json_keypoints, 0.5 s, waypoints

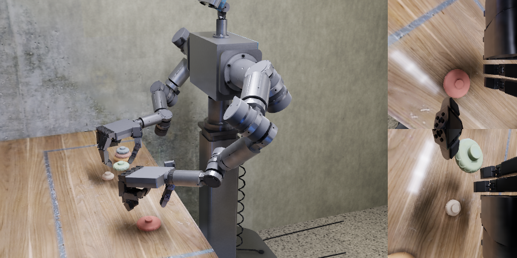R 396 -29 112, -2 16 -99, -90 42 9, 59, tips -106 -38 151, -139 -108 149, -108 -118 150, -51 -80 42, -35 -101 41. L 359 335 96, -6 5 -100, 100 -6 -6, 80, tips -107 41 151, -143 126 148, -120 146 148, -47 84 39, -29 104 39. Base. Head 0 60. Camera 654 1703 878, -30 -89 -34, -95 31 0
{"right": {"points": [398.6, -48.5, 230.0, 432.0, -45.1, 108.3, 361.0, -12.3, 115.1], "thumb": [-105.9, -38.3, 151.1], "index": [-139.3, -107.6, 148.6], "middle": [-107.6, -118.4, 150.0], "ring": [-51.4, -80.0, 41.8], "little": [-35.1, -101.3, 40.8]}, "left": {"points": [366.1, 329.3, 215.6, 408.6, 331.6, 92.7, 308.8, 337.9, 99.1], "thumb": [-106.7, 40.8, 151.0], "index": [-142.7, 126.5, 147.7], "middle": [-119.7, 145.9, 147.9], "ring": [-46.9, 83.6, 39.5], "little": [-28.9, 103.8, 39.4]}, "base": [0.0, 0.0, 0.000], "head": [-0.001, 1.046]}

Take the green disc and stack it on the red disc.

{"right": {"points": [400.0, -46.9, 230.8, 431.6, -42.7, 109.2, 364.3, -11.6, 115.6], "index": [-139.1, -107.5, 149.0], "middle": [-107.2, -118.0, 149.9], "ring": [-51.7, -80.2, 41.0], "little": [-35.2, -101.4, 40.3]}, "left": {"points": [370.4, 318.8, 216.4, 412.9, 318.5, 94.0, 315.3, 324.6, 99.3], "middle": [-119.7, 145.8, 147.9], "ring": [-47.0, 83.8, 39.3], "little": [-29.0, 103.8, 39.3]}, "base": [0.0, 0.0, 0.001], "head": [0.000, 1.044]}
